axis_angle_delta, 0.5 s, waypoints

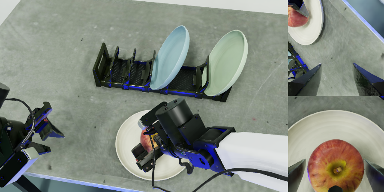R 252 -12 37, 38 45 -80, 76 -65 0, 84. L 167 193 129, 37 -42 -83, -56 61 -56, 44. Camera -36 -38 614, 59 10 -80, 17 -99 0

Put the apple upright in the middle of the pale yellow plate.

right position: -0.7 -0.8 2.4; gripper: 8.8
left rotation: 0.25 -0.86 0.44 0.1; gripper: 4.4
